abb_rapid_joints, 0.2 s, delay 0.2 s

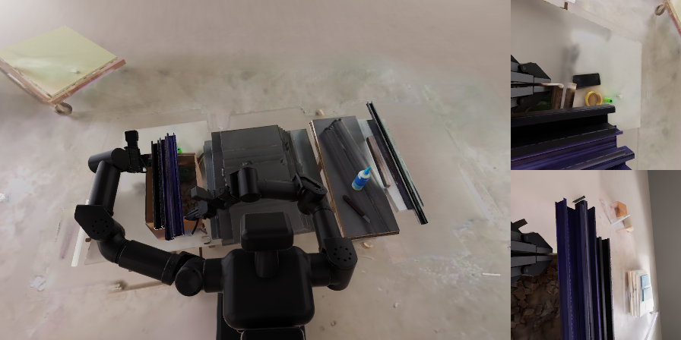R joints -69 -2 69 -104 -72 56 7, 260 294 208, -18 83 -53, 98 17 -8, 4. L joints 63 112 68 -72 119 66 25, 532 514 197, 46 8 -89, 15 -99 -1, 5. Camera -144 43 1265, 50 -3 -86, -5 -100 0
T_ROB_R: MoveAbsJ [-69.1,-1.7,69.4,-103.6,-72.0,55.6,6.6], vmax, fine, tool0;
T_ROB_R: g_MoveTo 4.2;
T_ROB_L: MoveAbsJ [62.8,111.5,68.1,-71.8,119.2,65.5,25.1], vmax, fine, tool0;
T_ROB_L: g_MoveTo 4.7;

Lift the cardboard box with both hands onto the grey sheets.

T_ROB_R: MoveAbsJ [-71.5,-14.6,66.6,-113.0,-77.6,56.2,8.3], vmax, fine, tool0;
T_ROB_R: g_MoveTo 0.0;
T_ROB_L: MoveAbsJ [62.9,116.3,69.2,-76.0,134.8,61.4,41.1], vmax, fine, tool0;
T_ROB_L: g_MoveTo 0.0;
